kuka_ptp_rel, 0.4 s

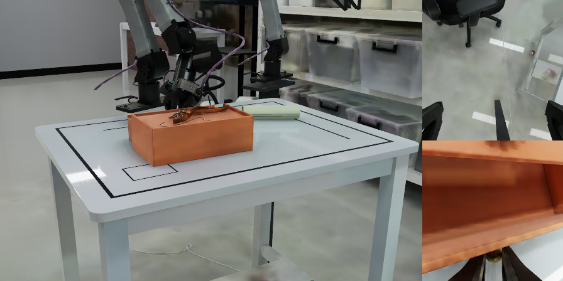R joints 9 68 15 -22 40 30, 186 -388 38, 31 -61 -73, -51 -76 41, 13. L joints 13 75 90 -78 6 12, 279 356 306, 46 0 -89, 0 -100 1, 90. Camera 1053 -1210 357, -64 71 -30, 74 67 0

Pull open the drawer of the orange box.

R: PTP_REL {A1 10.94, A2 -6.31, A3 -1.69, A4 -14.07, A5 1.26, A6 14.56}
R: GRIP(0.0)
